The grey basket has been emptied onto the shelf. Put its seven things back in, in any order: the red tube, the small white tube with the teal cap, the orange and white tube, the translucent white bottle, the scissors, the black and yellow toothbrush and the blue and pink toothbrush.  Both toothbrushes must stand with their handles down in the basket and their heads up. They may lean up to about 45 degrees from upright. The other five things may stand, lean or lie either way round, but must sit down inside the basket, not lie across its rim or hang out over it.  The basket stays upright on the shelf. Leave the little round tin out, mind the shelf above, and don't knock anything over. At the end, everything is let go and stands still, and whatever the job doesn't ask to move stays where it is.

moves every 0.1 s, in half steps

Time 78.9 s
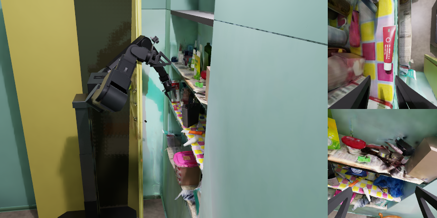C520 R504574620592537513524473407099e437592551 L517676784539588472408538489038e467571764

hold
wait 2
L499518494
L500532488500496500500
L496538483497496504500
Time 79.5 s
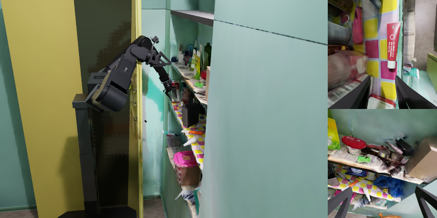C520 R504574620592537513524473407099e437592551 L519676786542587475409540489038e467571764

L491546479495498507500
L495542479495500505500e508522515
L499534482e504518517
L498528486
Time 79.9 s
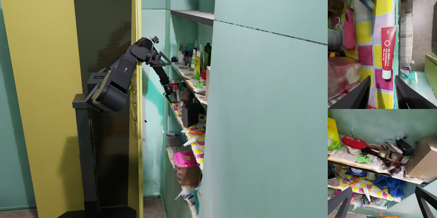C520 R504574620592537513524473407099e437592551 L519681783540588474408538489038e469574765

L496526497
L497524495
L499520496
L497520495
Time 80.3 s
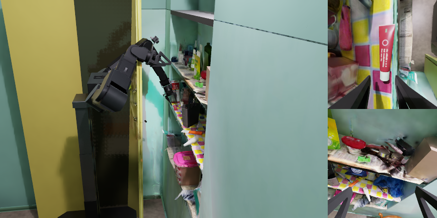C520 R504574620592537513524473407099e437592551 L518683783539588474408538489038e470575765

L497520495
L497520495
L499520496
L499518496e497512520
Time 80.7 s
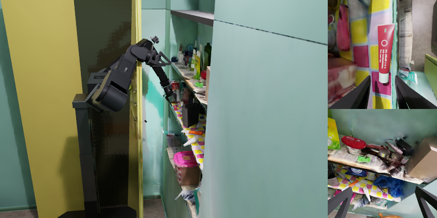C520 R504574620592537513524473407099e437592551 L519684783539588474408538489038e470576765

L497516495e497510520
L497514495
L496512497
L496512497
L496512497
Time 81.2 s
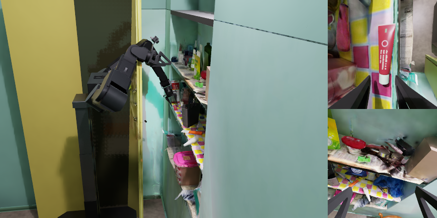C520 R504574620592537513524473407099e437592551 L519685782540588473408538488038e470577767

L496512497
L498506498
L496506497
L496508497
L496508497
L496508497
L496508499
L496508499
L496508497
L496508497
L496508499
L496508497500498500462
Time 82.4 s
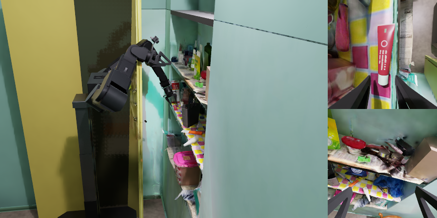C520 R504574620592537513524473407099e437592551 L519686782540588473408538488031e470577767

L496508497500498500462
L495504495498500502478
L496500497498500502487
L496500499500500500487
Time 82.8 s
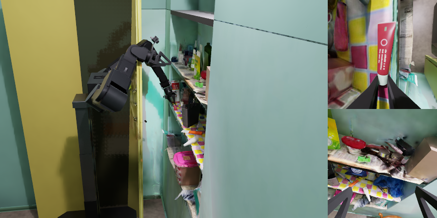C520 R504574620592537513524473407099e437592551 L519686782540588473408538488014e470577768

L498500500500500500488
hold
hold
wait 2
L497488492
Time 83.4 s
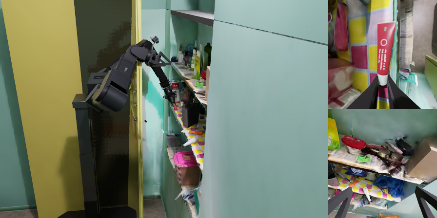C520 R504574620592537513524473407099e437592551 L519686782540588473408538488014e470577767

L496474483
L496450469507508497490
L505424462516516490490
L515414464522528487490
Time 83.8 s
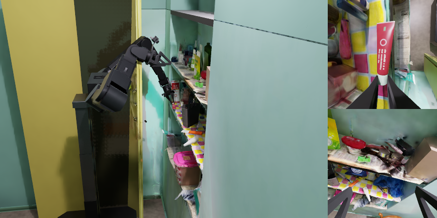C520 R504574620592537513524473407099e437592551 L517679777539589475408539496014e467570764

L514424470524532487490e467440465
L509444481524528487490e468454481
L512446475518530484490
L513450478518532484490
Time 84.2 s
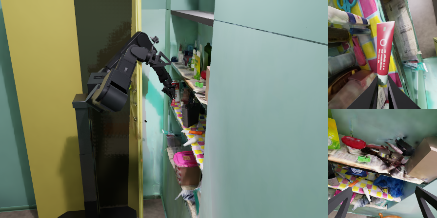C520 R504574620592537513524473407099e437592551 L517670773540589480413544523014e462562760

L513452480520532485490
L512456484520532485490e473470494
L512458488520530485490e469472504
L517458482513530482490
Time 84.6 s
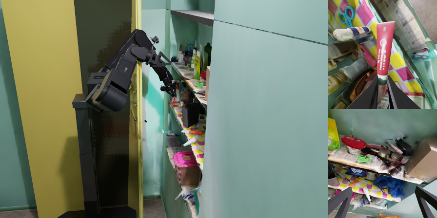C520 R504574620592537513524473407099e437592551 L519665770543589483426545549013e459558758

L512460484515532482490
L512462486514532484490
L510464487516532484490e475482508
L512466490517530482490e476484513
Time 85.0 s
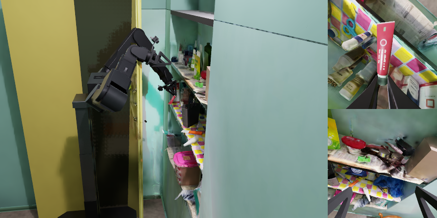C520 R504574620592537513524473407099e437592551 L520661768547587483444544570014e456556758

L513464480509530481490
L510466483513532482490
L510468485513532482490
L508468487513532482490e480488513
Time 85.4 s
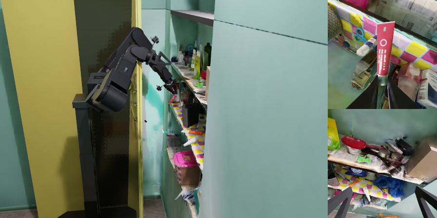C520 R504574620592537513524473407099e437592551 L521657763551583478469542586014e454555760

L507470491513530482490e479490517
L510468485509530481490
L511468481511532479490
L513468482511532479490
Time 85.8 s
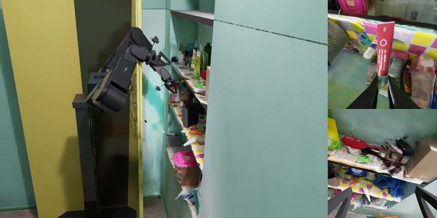C520 R504574620592537513524473407099e437592551 L521655760554580472495536593014e453555762

L510468483511530479490
L512468486511528477490
L512468484509530477490e483494518
L512468484510530475490e483496520
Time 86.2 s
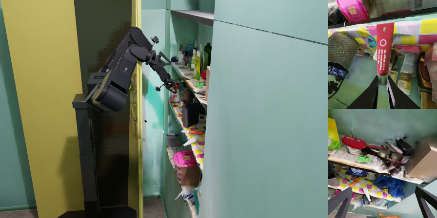C520 R504574620592537513524473407099e437592551 L520654756556575465522527594014e452555763

L517464482506528473490
L515466478510528475490
L518466476508528473490
L516466474508528471490
